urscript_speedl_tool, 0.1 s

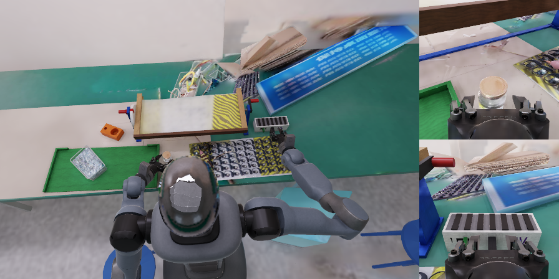R 377 1166 698, -6 50 86, 100 0 7, 45. L -248 1204 532, 35 57 74, 90 0 -43, 68. Camera 1245, 0 88 47, 100 0 0

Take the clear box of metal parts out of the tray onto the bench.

speedl(in_tool([0.000, 0.000, 0.000, 0.00, 0.00, 0.00]), a=5) # right
rq_move(142) # right
speedl(in_tool([0.031, -0.005, -0.176, 0.00, 0.00, 0.00]), a=5) # left
rq_move(82) # left
